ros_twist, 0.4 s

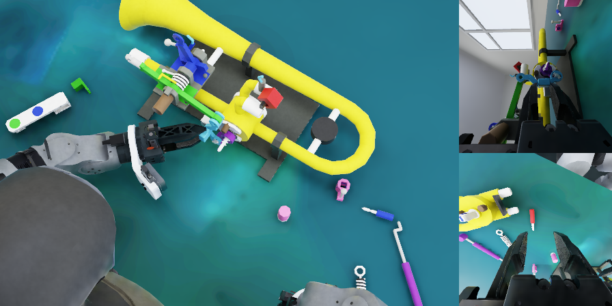R 116 -232 91, -1 9 -100, -4 100 9, 40. L 321 12 79, 57 -82 3, -1 -4 -100, 17. Camera 6 -175 949, 33 14 -93, 40 -92 0

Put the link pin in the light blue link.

right_twist: {linear: {x: -0.002, y: -0.004, z: 0.000}, angular: {x: -0.02, y: 0.00, z: 0.01}}
right_gripper: {position: 0.041}
left_twist: {linear: {x: 0.000, y: 0.000, z: 0.000}, angular: {x: 0.00, y: 0.00, z: 0.00}}
left_gripper: {position: 0.000}
